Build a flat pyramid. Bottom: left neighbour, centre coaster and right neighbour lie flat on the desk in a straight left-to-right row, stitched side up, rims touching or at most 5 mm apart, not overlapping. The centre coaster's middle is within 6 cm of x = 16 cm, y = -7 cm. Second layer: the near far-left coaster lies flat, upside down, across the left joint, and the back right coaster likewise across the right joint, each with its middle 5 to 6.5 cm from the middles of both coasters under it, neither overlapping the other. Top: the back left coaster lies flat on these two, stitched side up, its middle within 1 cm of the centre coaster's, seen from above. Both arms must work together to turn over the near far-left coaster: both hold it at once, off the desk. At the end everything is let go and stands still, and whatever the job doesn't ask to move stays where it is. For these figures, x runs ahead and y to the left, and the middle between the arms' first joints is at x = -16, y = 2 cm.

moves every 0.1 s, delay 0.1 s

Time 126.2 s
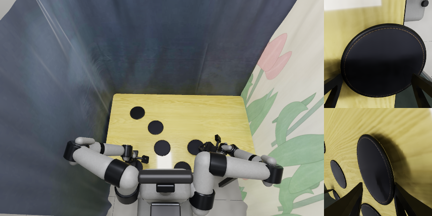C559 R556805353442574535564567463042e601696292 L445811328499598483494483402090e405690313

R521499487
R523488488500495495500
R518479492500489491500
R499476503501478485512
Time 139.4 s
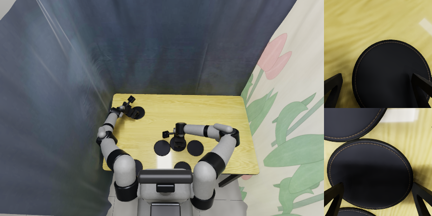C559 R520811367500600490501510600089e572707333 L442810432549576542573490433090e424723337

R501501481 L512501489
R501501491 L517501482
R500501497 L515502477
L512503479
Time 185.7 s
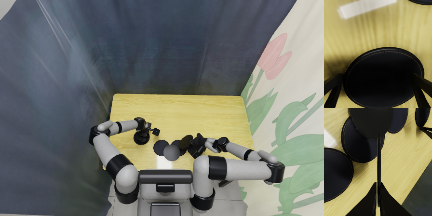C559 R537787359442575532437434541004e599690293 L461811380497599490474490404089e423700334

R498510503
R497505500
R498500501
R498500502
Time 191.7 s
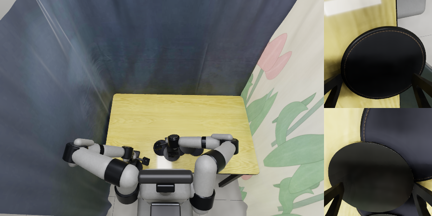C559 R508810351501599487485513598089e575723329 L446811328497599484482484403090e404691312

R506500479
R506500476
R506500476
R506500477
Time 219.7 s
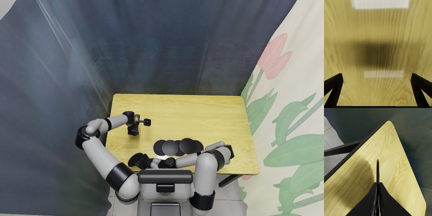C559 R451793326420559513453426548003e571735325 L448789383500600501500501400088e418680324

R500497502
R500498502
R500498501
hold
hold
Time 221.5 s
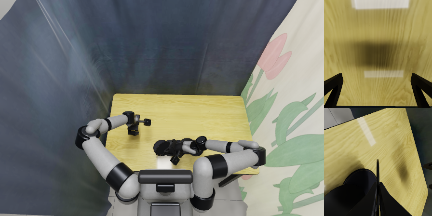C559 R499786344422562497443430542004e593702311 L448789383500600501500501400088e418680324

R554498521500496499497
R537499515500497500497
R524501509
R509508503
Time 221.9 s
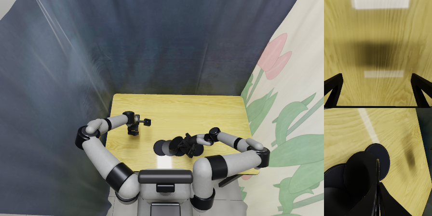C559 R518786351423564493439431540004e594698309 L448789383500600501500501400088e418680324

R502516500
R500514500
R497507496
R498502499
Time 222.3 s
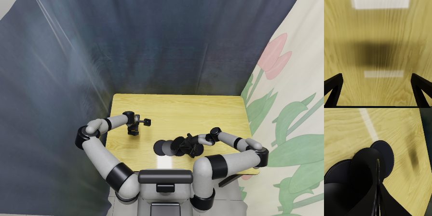C559 R520788352423564492439431539004e594700310 L448789383500600501500501400088e418680324

R498501500
R498501500
R499502500
hold
R500502499
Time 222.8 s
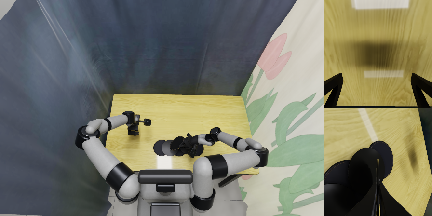C559 R519788352423563493439431539004e593700310 L448789383500600501500501400088e418680324

hold
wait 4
R500507500
R500515500
R499512499499499499514
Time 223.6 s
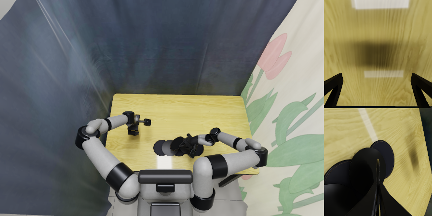C559 R520791352423563493439431539004e593701311 L448789383500600501500501400088e418680324

R498503500500499500509
R499499501500500500507
hold
hold
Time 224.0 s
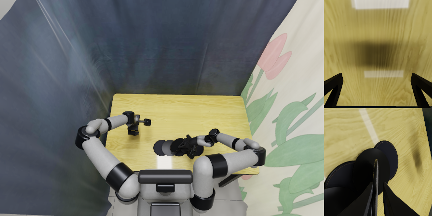C559 R519793351423563492439431539013e593703312 L448789383500600501500501400088e418680324

hold
R505506498499500498511
R509514495499500497511
R512522494498500497519
R511525493498500497513
R507523495497500498517
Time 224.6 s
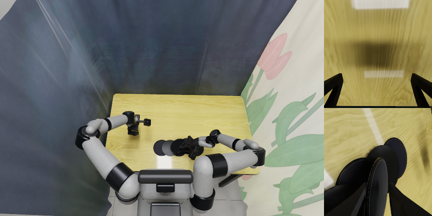C559 R523799350426566491436434540031e593705312 L448789383500600501500501400088e418680324

R503520497498500498511
R511509492499500499506
R520500485
R530485485
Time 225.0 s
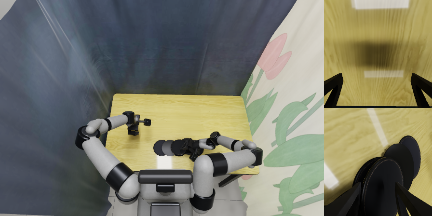C559 R527804349427568490435436541044e593707312 L448789383500600501500501400088e418680324

R533474483
R540465488
R549462492e512472470
R542471493e510480474
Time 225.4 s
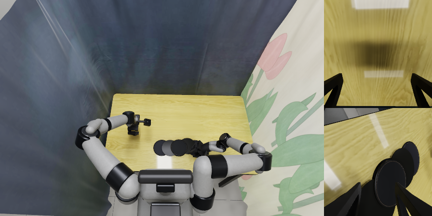C559 R540795342427567489435436542044e596699305 L448789383500600501500501400088e418680324

R530479494
R512494488
R503498495
R499499498
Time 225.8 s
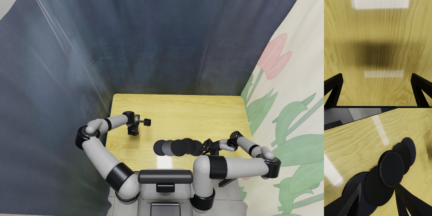C559 R551788342428568491435436541044e598693298 L448789383500600501500501400088e418680324

R499499498
R499499498
hold
hold
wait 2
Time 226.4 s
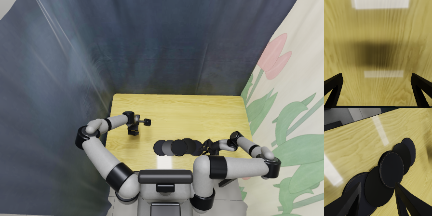C559 R551788341427568491435436541044e598693298 L448789383500600501500501400088e418680324

hold
hold
hold
hold
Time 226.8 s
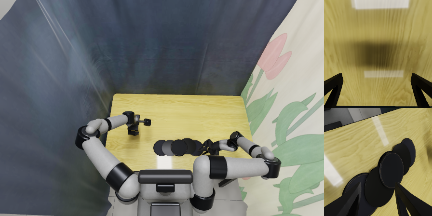C559 R550787341427568491435436542044e598693298 L448789383500600501500501400088e418680324

hold
hold
hold
hold
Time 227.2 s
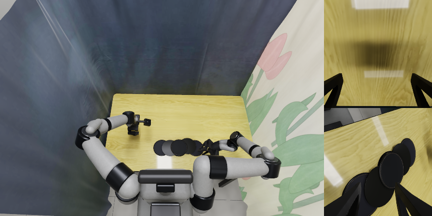C559 R550787341427568491435436542044e598693298 L448789383500600501500501400088e418680324

hold
hold
hold
hold
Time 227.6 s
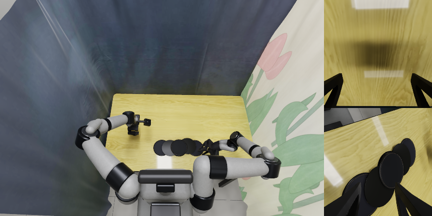C559 R550787341427568491435436542044e598693298 L448789383500600501500501400088e418680324

done
